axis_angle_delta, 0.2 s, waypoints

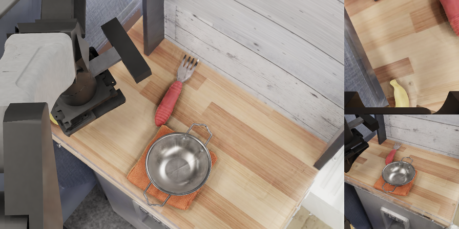R 212 206 22, 16 7 -98, -34 -93 -12, 44. Camera 68 -111 763, 31 23 -92, 60 -80 0

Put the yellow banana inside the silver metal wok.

position: 0.3 -0.5 -0.1; rotation: -0.24 -0.27 -0.93 0.5; gripper: 4.5
